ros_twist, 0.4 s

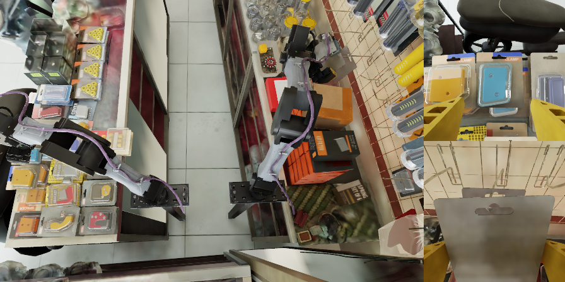R 412 -441 223, 12 -93 -36, -99 -13 1, 90. L 173 642 111, 4 54 -84, 100 -8 -1, 71. Camera -156 24 994, 35 -4 -94, -5 -100 3

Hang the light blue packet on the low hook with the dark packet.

right_twist: {linear: {x: 0.009, y: -0.010, z: -0.006}, angular: {x: 0.07, y: -0.06, z: 0.04}}
right_gripper: {position: 0.079}
left_twist: {linear: {x: -0.017, y: -0.012, z: -0.097}, angular: {x: -0.12, y: 0.05, z: 0.02}}
left_gripper: {position: 0.066}
